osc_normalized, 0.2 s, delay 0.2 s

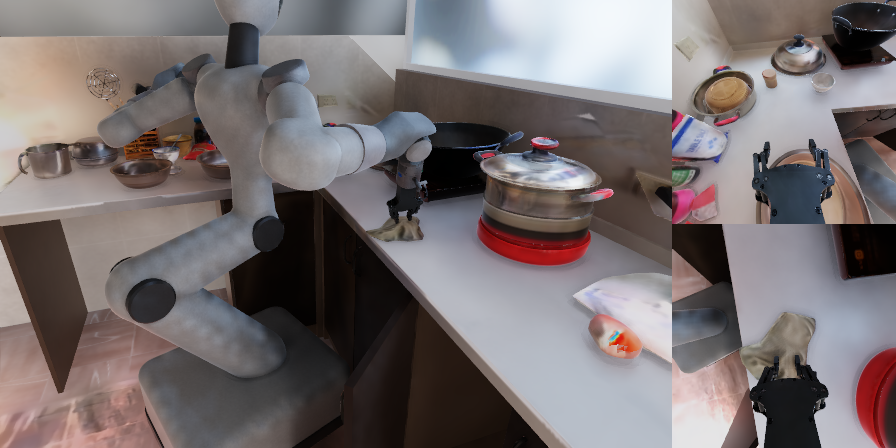R 265 -330 53, 31 33 -89, 89 -44 15, 29. L 254 445 191, 76 -26 -60, -34 -94 -2, 70. Camera -516 -1011 501, 57 71 -42, 78 -63 0

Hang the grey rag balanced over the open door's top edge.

[0.014, 0.014, -0.045, 0.000, 0.000, 0.000, 0.16, 0.000, 0.000, 0.000, 0.000, 0.000, 0.000, -1.00]
